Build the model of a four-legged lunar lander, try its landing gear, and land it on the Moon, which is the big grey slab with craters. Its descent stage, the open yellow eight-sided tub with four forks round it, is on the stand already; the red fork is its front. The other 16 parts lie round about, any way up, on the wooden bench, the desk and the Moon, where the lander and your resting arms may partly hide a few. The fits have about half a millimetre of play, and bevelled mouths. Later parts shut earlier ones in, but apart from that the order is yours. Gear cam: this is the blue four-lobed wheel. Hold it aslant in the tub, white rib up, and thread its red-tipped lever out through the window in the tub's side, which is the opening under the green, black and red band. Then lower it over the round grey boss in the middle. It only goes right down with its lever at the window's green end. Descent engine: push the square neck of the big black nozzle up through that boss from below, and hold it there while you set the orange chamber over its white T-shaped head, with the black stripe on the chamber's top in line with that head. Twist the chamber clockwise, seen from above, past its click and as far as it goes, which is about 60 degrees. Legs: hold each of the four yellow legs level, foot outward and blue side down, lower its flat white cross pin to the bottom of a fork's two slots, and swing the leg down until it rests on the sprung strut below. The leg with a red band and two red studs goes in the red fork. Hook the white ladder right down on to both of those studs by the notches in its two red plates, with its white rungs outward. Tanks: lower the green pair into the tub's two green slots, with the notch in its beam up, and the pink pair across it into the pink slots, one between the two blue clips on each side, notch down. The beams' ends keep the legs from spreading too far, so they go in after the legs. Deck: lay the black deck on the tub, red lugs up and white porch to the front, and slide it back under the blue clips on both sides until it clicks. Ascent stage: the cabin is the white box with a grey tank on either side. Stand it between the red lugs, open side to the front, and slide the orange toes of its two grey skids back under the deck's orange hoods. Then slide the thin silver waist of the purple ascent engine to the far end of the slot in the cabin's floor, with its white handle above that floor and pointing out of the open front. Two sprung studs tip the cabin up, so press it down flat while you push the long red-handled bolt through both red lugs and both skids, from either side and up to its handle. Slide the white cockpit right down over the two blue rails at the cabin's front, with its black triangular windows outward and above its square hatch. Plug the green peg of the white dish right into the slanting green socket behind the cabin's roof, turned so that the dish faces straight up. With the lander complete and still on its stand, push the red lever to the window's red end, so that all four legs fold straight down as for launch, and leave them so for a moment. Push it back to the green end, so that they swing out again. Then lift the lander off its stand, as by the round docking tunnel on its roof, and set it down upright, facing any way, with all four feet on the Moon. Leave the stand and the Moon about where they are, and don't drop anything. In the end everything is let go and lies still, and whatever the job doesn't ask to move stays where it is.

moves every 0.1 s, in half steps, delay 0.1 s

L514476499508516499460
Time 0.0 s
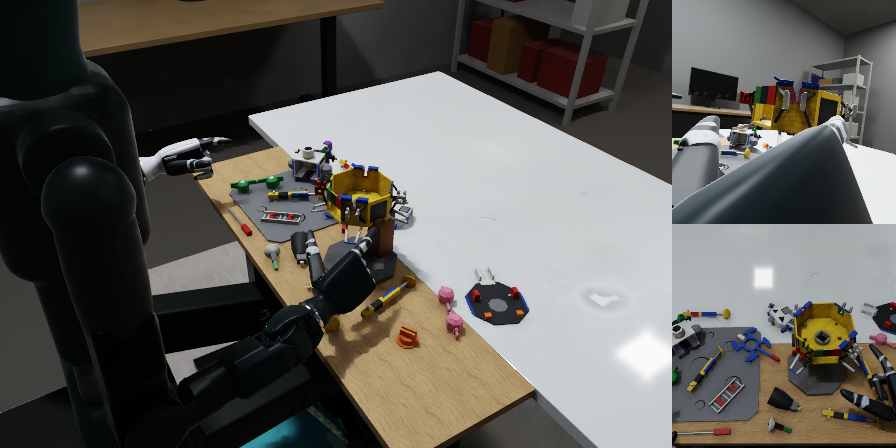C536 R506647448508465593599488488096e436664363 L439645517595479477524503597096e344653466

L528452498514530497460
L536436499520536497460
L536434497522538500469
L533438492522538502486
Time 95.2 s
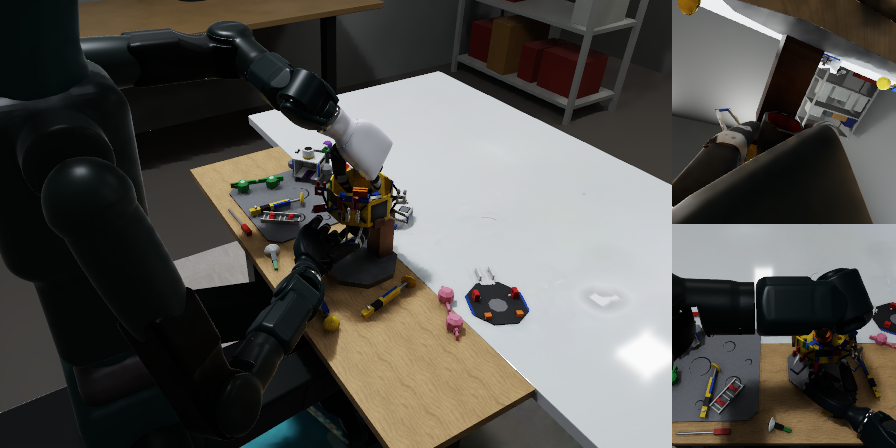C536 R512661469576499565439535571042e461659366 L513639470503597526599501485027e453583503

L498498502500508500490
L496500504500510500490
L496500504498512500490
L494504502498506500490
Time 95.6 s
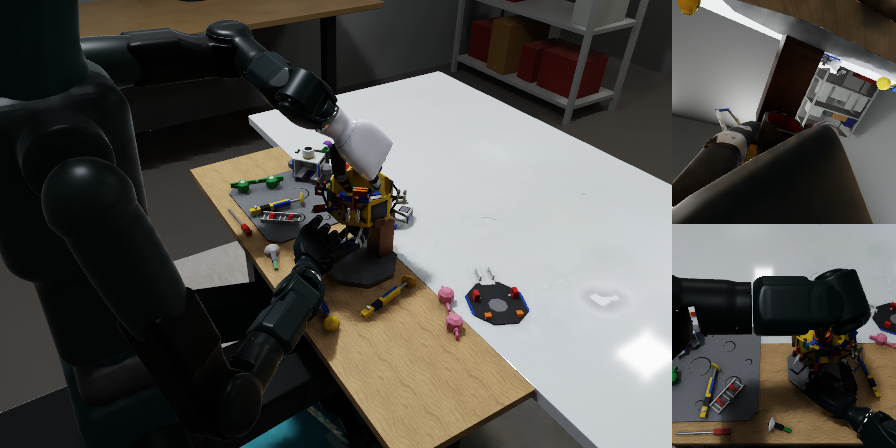C536 R512661469576499565439535571042e461659366 L513639470505597526598500480027e453583504

L492508499
L490510497
L490506497
L492504499
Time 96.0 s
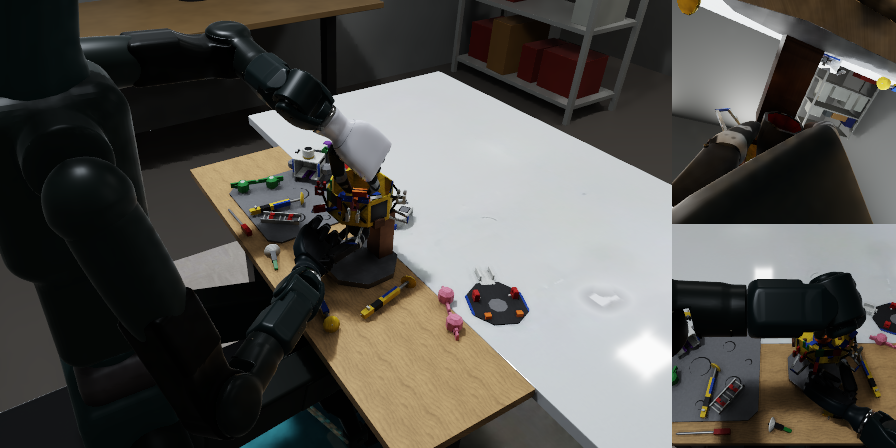C536 R512661469576499565439535571042e461659366 L513640470507597525598499479027e452583505

L494504498
L494504498
L494502500
L494502500
L494502498
L496502498
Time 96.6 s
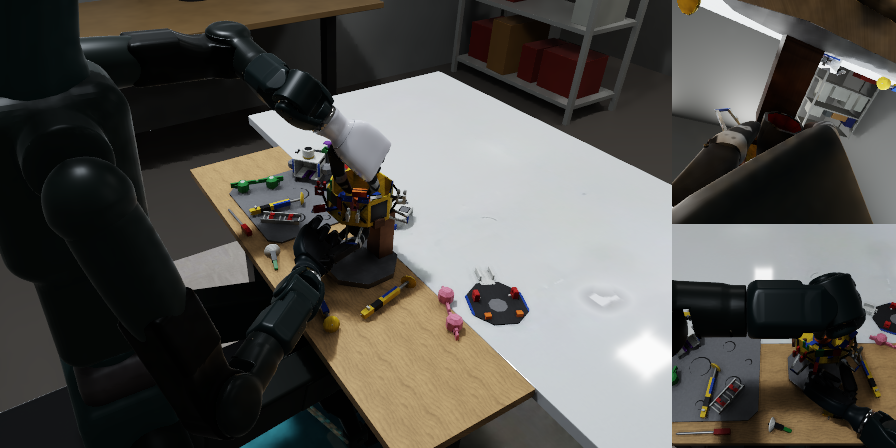C536 R512661469576499565439535571042e461659366 L513640471507597525598498479027e452583505

R500496500 L494508500502500504490
R502492500 L490516501
R500492498498500502490 L490520505502500506490
R500492498494500502490 L487524507501500508490
R500492498 L487524507501498508490
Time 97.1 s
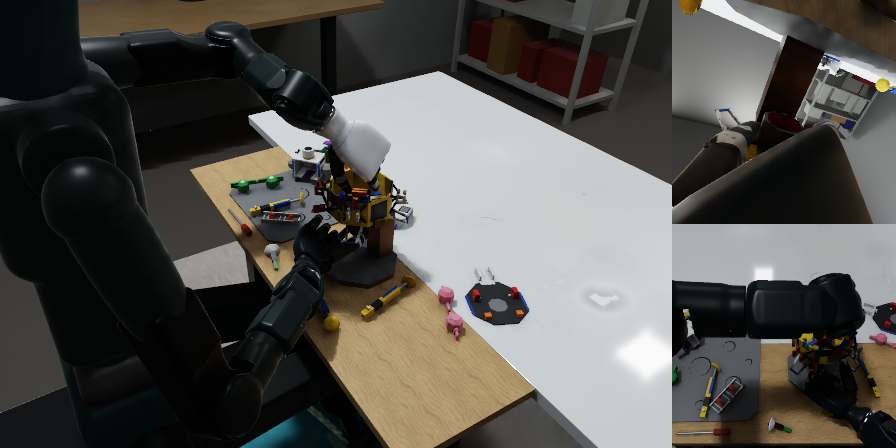C536 R512661469576501565439536571042e461659366 L513640471507597525598499479027e452583505

R502492500502498496490 L488522505502498506490
R504492502505498490490 L488522505502498506490
R504492502509500493490 L488522505502498506490
R502492504510500497490 L488522505502498506490
